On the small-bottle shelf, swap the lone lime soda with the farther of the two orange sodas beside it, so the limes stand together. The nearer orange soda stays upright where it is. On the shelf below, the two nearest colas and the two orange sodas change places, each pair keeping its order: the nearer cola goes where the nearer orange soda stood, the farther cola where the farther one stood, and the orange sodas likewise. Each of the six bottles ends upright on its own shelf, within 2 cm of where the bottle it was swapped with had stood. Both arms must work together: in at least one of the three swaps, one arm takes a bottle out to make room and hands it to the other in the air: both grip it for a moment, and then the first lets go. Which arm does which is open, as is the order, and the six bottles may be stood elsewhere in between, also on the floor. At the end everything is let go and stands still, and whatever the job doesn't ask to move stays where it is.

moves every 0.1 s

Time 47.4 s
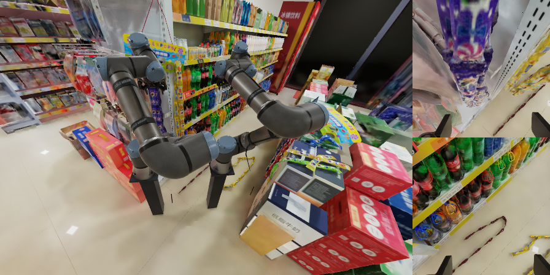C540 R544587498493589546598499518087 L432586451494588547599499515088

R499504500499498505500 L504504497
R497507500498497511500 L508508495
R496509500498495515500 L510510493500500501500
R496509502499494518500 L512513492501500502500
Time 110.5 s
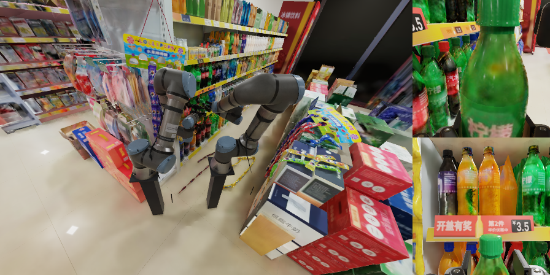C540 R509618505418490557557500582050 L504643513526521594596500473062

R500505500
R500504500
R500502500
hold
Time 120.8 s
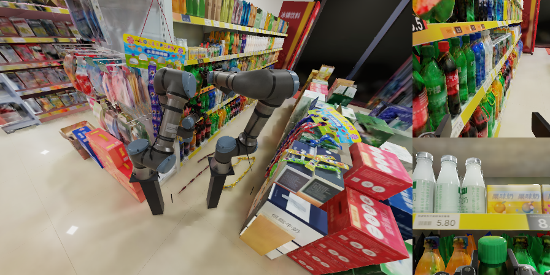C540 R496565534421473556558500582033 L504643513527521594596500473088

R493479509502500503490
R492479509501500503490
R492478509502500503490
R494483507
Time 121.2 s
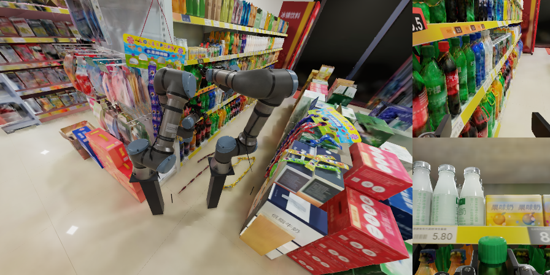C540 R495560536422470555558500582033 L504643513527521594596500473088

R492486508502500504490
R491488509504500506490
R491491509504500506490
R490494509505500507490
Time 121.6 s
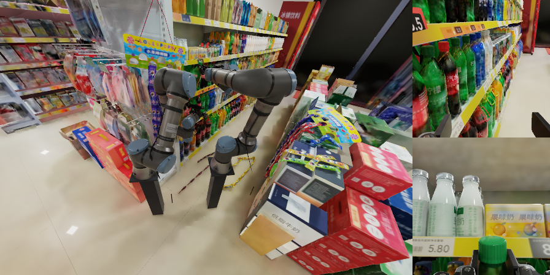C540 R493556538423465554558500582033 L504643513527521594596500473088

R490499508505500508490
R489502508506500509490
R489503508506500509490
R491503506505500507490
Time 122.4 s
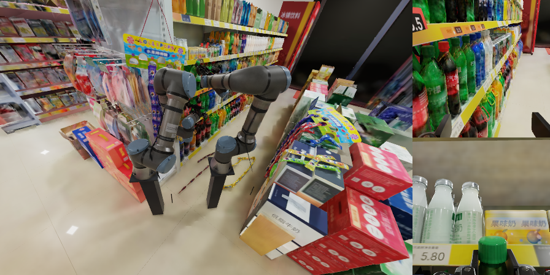C540 R488556542429451551558500582033 L504643513527521594596500473088

R493503505504500507490
R493503505504500507490
R494503505504500506490
R495503503503500504490
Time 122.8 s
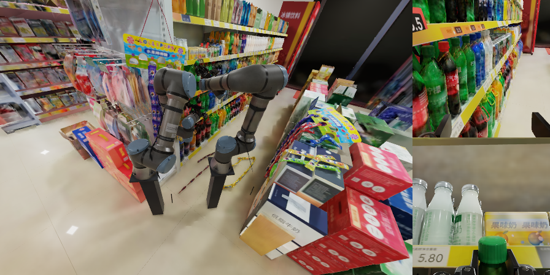C540 R487556543432445549558501582033 L504643513527521594596500473088

R496504503502500503490
R496504503502500503490
R496505503
R497505503
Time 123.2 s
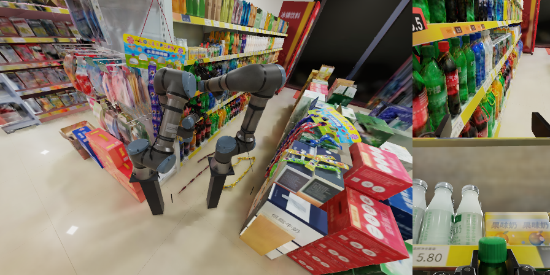C540 R486556543433442548558500582033 L504643513527521594596500473088

R497505502501500502490
R497505502
R497504502
R498504502
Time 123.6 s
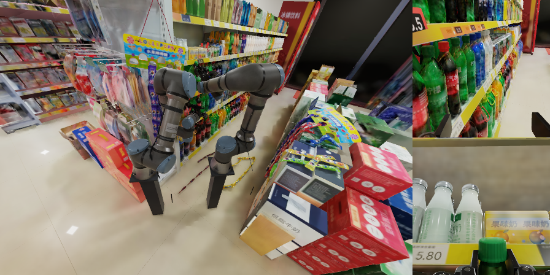C540 R485557544434441547558500582033 L504643513527521594596500473088

R498504502
R498505501
R498505501
R498505501
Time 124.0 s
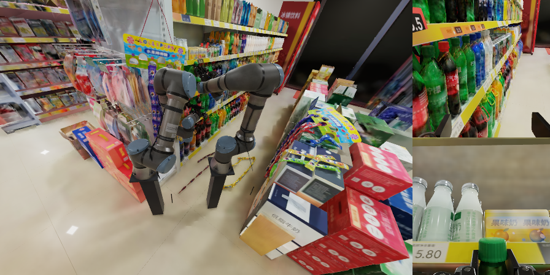C540 R485558544434441547558501582033 L504643513527521594596500473088

R498506502
R498506502
R498506502
R498505501
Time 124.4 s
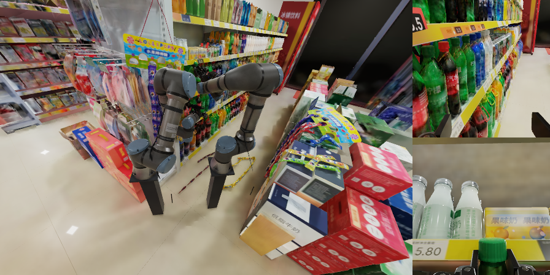C540 R484558545434441547558501582033 L504643513527521594596500473088

R499504501
R499503500
R500502500
R500502500
R500502500
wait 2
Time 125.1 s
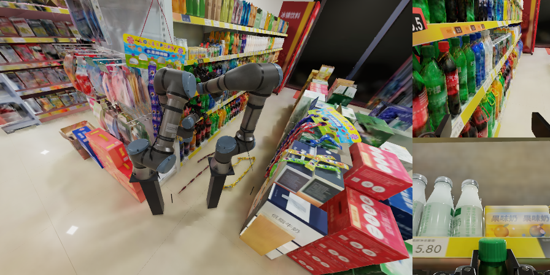C540 R484559545434441547558501582033 L504643513527521594596500473088

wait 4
R499504501
R498509501
R498514502
R497519502
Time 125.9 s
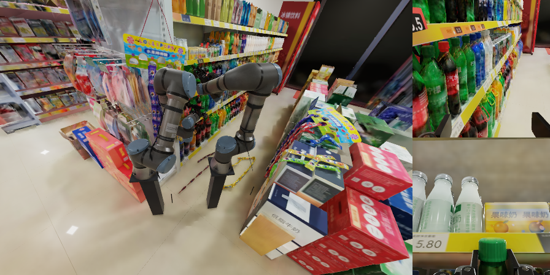C540 R484561545434441547558501582033 L504643513527521594596500473088

R494518504499500499490
R491516506498500497490
R487511509496500494490
R484508511494500492490
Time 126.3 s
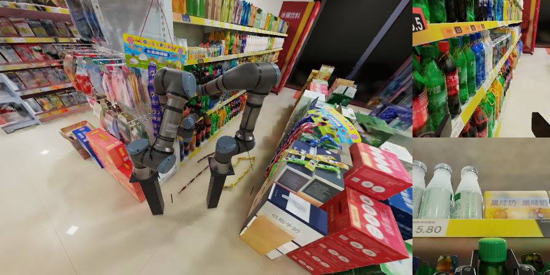C540 R482565546433444548558501581033 L504643513527521594596500473088

R482503512493500490490
R482502512493500490490
R484500510494500491490
R486499509495500492490
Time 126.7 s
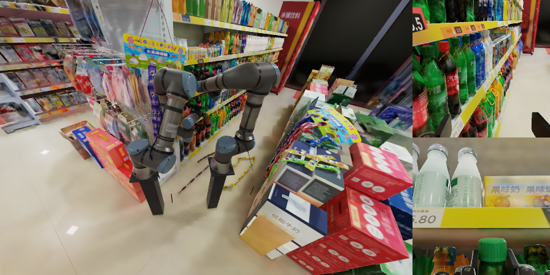C540 R478566549429452552558501581033 L504643513527521594596500473088

R487499509495500493490
R487498508495500493490
R488499508495499493490
R488500507495499493490
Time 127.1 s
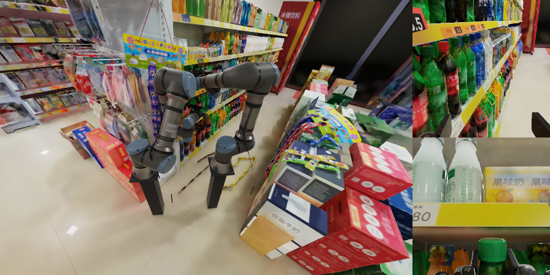C540 R475566551426459553558501581033 L504643513527521594596500473088

R489500507496499494490
R490499506496500494490
R491499506497500495490
R493499504497500496490
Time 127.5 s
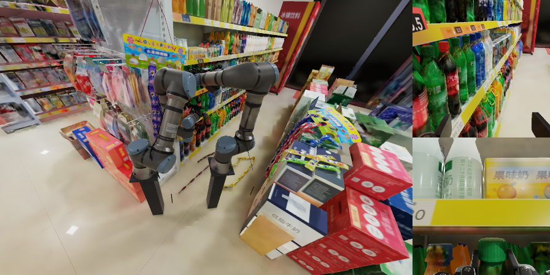C540 R472566553424464555558501581033 L504643513527521594596500473088

R494499504498500496490
R495499503498500497490
R495500503498500497490
R495500503498500497490
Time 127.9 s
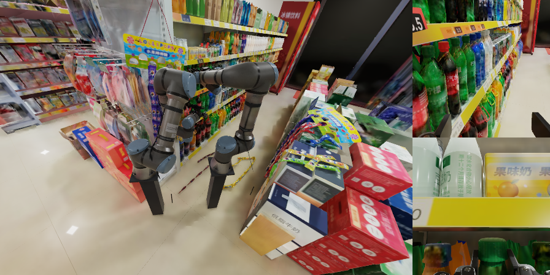C540 R471567554423467555558501581033 L504643513527521594596500473088

R495500503498499497490
R495499503498499497490
R495499503498499497490
R496499503
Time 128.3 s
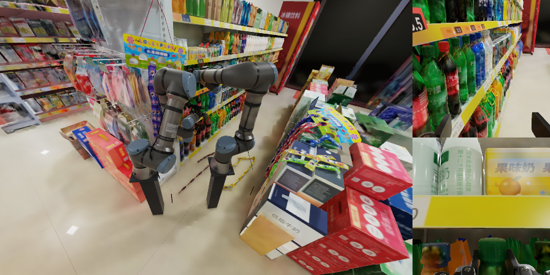C540 R470567555422470556558501581033 L504643513527521594596500473088

R496499502
R497499502499500498490
R497500502
R497501501
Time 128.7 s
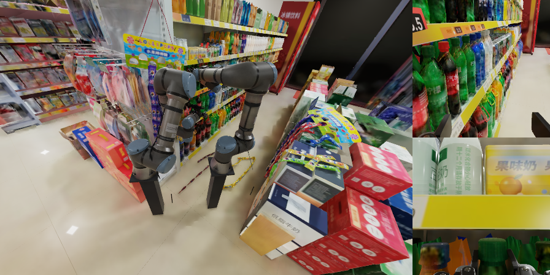C540 R469567555422472556558501581033 L504643513527521594596500473088

R498502501499500498490
R498503501
R498503501
R499502501
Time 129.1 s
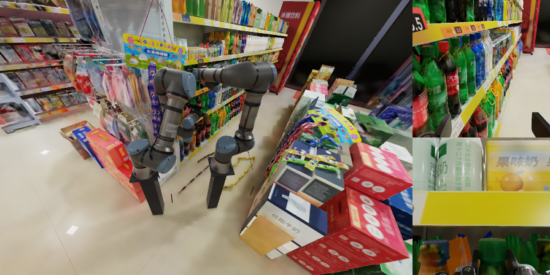C540 R469568555422473556558501581033 L504643513527521594596500473088

R499501501
hold
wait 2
R499500500499500499517
R500500500499500499517
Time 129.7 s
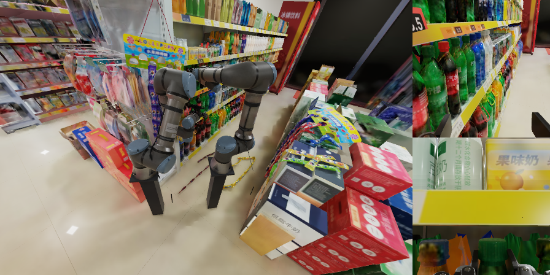C540 R469568556422474556558500581033 L504643513527521594596500473088

R500500500499500500517
R500500499500500500517
R500500499500500500517
hold
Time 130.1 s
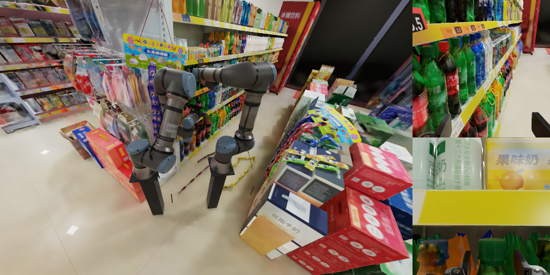C540 R469568556421474556558501581050 L504643513527521594596500473088

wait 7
R504500498 L500497497
R507500495 L499494493
R512500492 L498490489
R516501489499500499500 L498488485
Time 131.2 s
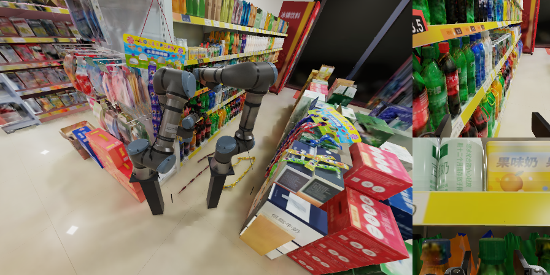C540 R470568554422474556558500581050 L504642512527521594596500473088

R518501487 L497486483
R519501486 L497485481
R520501486498500498500 L497485481
R520501486 L497485481
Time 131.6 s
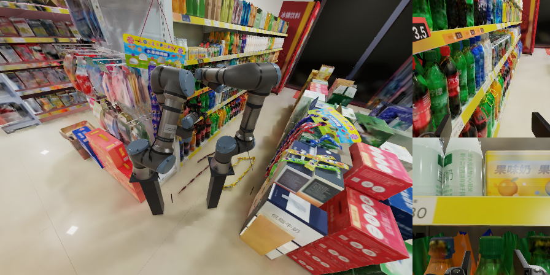C540 R474568551421475557558501581050 L503638508527521594596500473088

R519502487 L497485481
R517503488 L497484482
R515503489 L497484483
R512504491499499499500 L497483484
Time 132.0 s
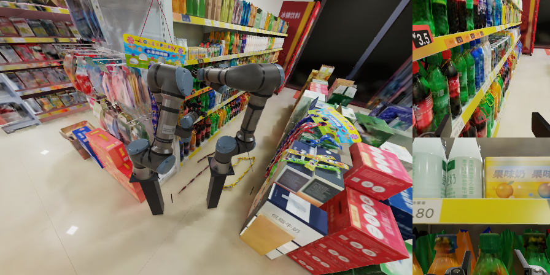C540 R479568548421477557558501581050 L502635504527521594596500473088

R510506492 L497483484
R508507493500498500500 L497482485500499500500
R507508494 L496481485
R505506495 L497484488
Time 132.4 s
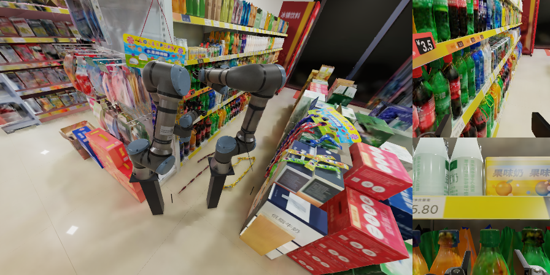C540 R481570547420477556557501582050 L502630500526521594596500473088

R504507496 L497484488
R503507496500498500500 L497483488500498500500
R503508496 L496482488
R503509497 L496481487
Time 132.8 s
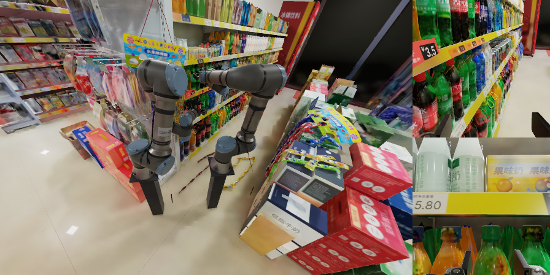C540 R482571545420477555556500583050 L501626497525521595597500474088

R502509497 L496481487
R502510497500498500500 L496481487
R502511497 L496481487500499500500
R502511497 L496480487
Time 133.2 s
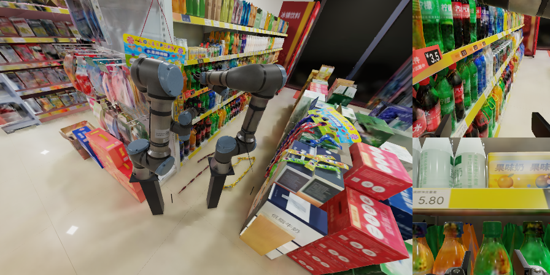C540 R482573545419476554555500583050 L500622494524521595597500475088

R502511498500498500500 L496480486
R502511498 L496481487500498500500
R502511498 L496481487
R502511498500498500500 L496481487
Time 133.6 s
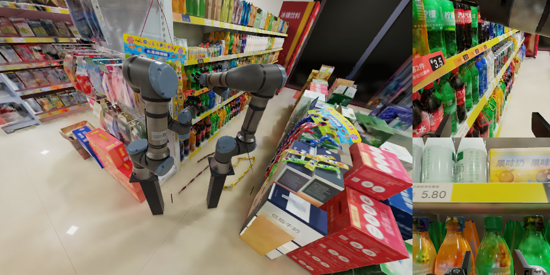C540 R483575544419476553554500584050 L499617491523521595597500476088

R503511497 L496480486
R503511497 L496480486
R502511497500498501500 L497480487500499500500
R502511497 L497481487
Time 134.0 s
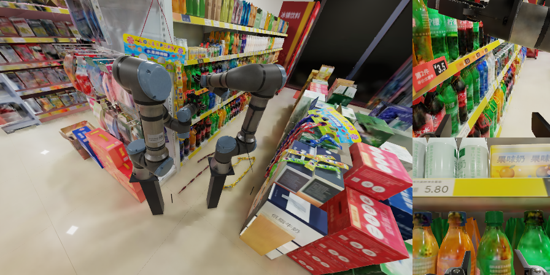C540 R483577543418476552553500585050 L498612488523521595597500477088

R502511498 L496480487500498500500
R502511498500498500500 L496480487
R502512498 L496480486
R502511498 L496480487
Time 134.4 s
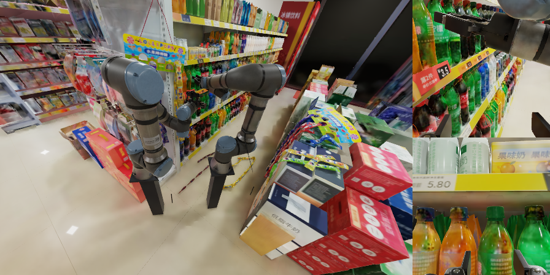C540 R484579542417475551552500585050 L497607485521521595598501478088

R502511497500498500500 L496480487500499499500
R502511497 L496480487
R503511497 L496479487501498499500
R503512497500498500500 L497479487
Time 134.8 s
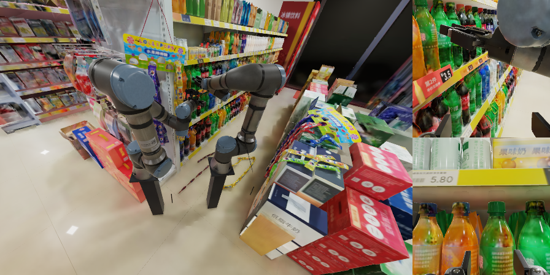C540 R484582542417475550551500586050 L496603482521520596598500479088

R502511497 L497479488
R502512497500498501500 L497479489
R502512497 L497478490
R502513497 L497477491
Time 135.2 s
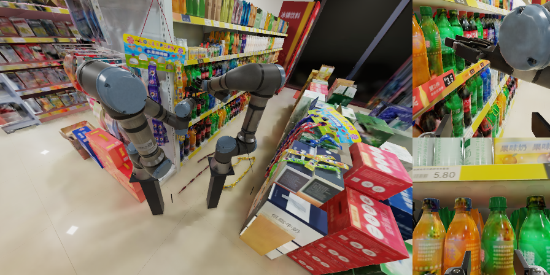C540 R485584541416474548550500587050 L496598479520520596598500480088

R502513497500498501500 L497476491
R501513496 L497476492
R501514496 L497476492500499500500
R501514496500498501500 L497476492
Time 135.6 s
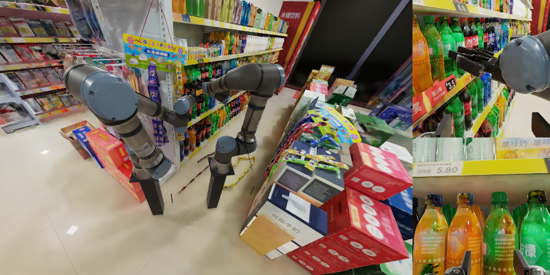C540 R485587540416474547549500587050 L495592477520520596598500480088

R501514496 L497477492
R501514496 L497476494
R501514496500499501500 L498476496
R501515495 L498475498
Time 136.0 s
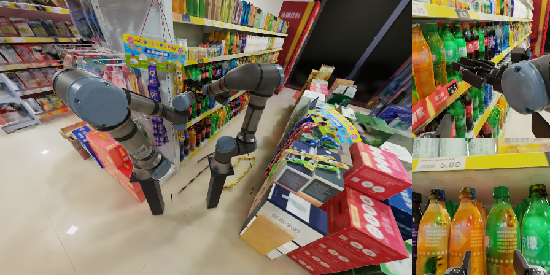C540 R485590539416473546548500588050 L494587475519520596598500481088

R500515495500499501500 L498474500
R500516495500499502500 L498474500
R499516495 L498474501
R499514495501499502500 L498477501500501500500
